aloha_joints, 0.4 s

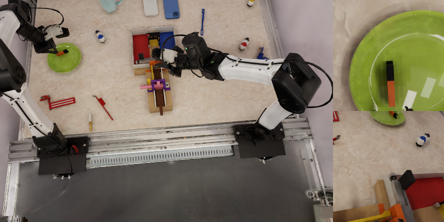R joints 48 95 55 11 -19 -26, 274 -11 145, 30 83 -47, 95 -21 23, 17. L joints 10 123 100 -64 12 81, 424 438 58, 8 -19 -98, -95 -32 -1, 29. Camera -143 -11 912, 28 -2 -96, -8 -100 0
[0.167, 2.140, 1.745, -1.123, 0.206, 1.405, 0.31, 0.844, 1.666, 0.955, 0.187, -0.335, -0.456, 0.18]

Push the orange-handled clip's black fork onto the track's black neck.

[0.146, 2.173, 1.695, -1.041, 0.196, 1.374, 0.31, 0.844, 1.666, 0.955, 0.187, -0.335, -0.456, 0.18]
